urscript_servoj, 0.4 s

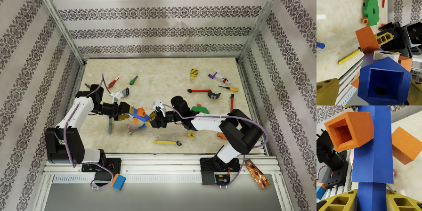R joints 45 90 37 28 -43 7, 194 51 154, -3 95 -30, 91 -10 -40, 26. L joints 2 78 54 -67 64 6, 207 154 198, -3 -90 -44, -9 -43 90, 73. Camera -173 -11 966, 49 2 -87, 0 -100 -2
servoj([0.7856, 1.5672, 0.6438, 0.4971, -0.7539, 0.1290]) # right
rq_move(184) # right
servoj([0.0272, 1.3605, 0.9447, -1.1708, 1.1234, 0.1035]) # left
rq_move(55) # left

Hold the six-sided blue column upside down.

servoj([0.7856, 1.5672, 0.6438, 0.4958, -0.7539, 0.1290]) # right
rq_move(255) # right
servoj([-0.0333, 1.3053, 0.8838, -0.8884, 1.1267, -0.0596]) # left
rq_move(56) # left
